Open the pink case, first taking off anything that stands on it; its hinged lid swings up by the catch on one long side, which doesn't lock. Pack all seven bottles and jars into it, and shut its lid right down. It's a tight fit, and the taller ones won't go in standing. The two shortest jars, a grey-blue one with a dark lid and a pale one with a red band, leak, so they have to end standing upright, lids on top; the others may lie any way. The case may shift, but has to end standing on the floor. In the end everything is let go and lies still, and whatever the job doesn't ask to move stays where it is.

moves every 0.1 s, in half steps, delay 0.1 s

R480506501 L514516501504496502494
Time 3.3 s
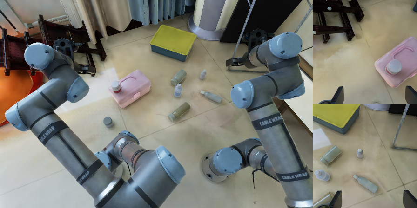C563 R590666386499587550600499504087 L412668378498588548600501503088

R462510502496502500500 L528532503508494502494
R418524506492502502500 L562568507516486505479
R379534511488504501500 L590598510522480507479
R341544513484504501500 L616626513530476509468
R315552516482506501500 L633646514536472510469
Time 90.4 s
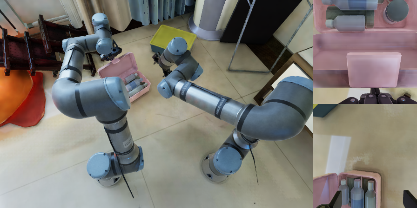C563 R500712416475591532557540428087 L429722441496600505421500438001

L598474376
L602490371
L600516370
L598538372
L591562384
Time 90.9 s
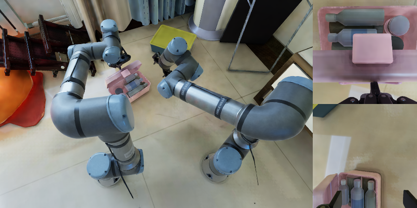C563 R500712416475591532557540428087 L444720422496600505421500438001

L583580394
L568586413
L555588428
L540578448
L530570461
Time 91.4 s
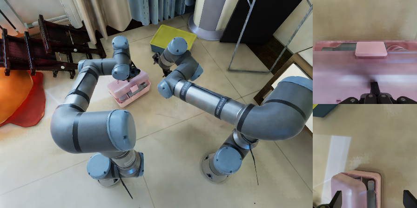C563 R500712416475591532557540428087 L454732409496600505421500438001

L521556473
L515546479
L511534486
L506524490
L504514494
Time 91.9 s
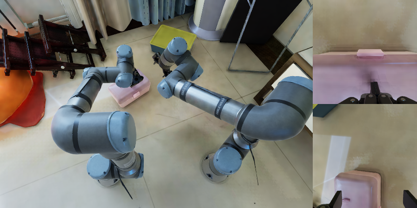C563 R500712416475591532557540428087 L457739405496600505421500438001

L504510496
L502506496
L502506498
L502504498
L502504498
L502504498
L502504498
L502504498
L502504498
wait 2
L500502500
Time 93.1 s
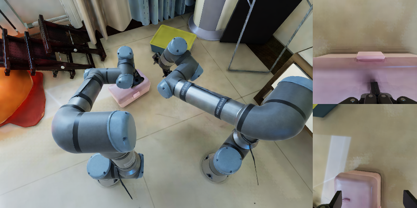C563 R500712416475591532557540428087 L457740405496600505421500439001

L500502500
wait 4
L500480500502500500514
L500460498502500500506
L506424490502500500528
L513390483502500500527
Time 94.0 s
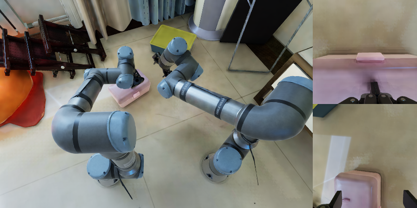C563 R500712416475591532557540428087 L457738405496600505421500439013

L525360469500500500540
L534338456500500500540
L538342452500500500540
L538350452502500500540
L532378459502500500540
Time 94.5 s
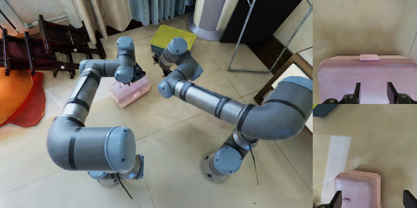C563 R500712416475591532557540428087 L462717399496600505421499439049

L524404467502500500539
L515434479502500500529
L509458486500500500520
L504476494500500500508
L502486496
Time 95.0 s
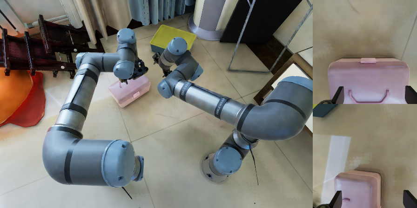C563 R500712416475591532557540428087 L465706395496600505421499439088

L500490500
L500492500
L500492500
L500494500
L500494500
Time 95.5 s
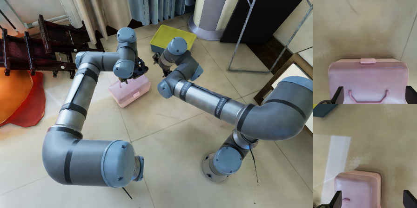C563 R500712416475591532557540428087 L465706395496600504421499439088

L500494500
L500496500
hold
hold
hold
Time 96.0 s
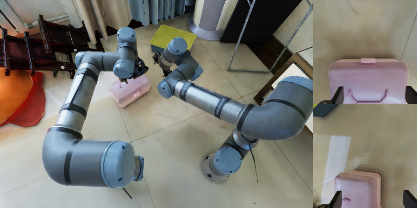C563 R500712416475591532557540428087 L465706395496600505421499439088

hold
hold
hold
hold
hold
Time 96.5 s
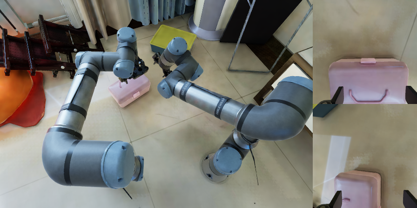C563 R500712416475591532557540428087 L465705395496600505421500439088

done
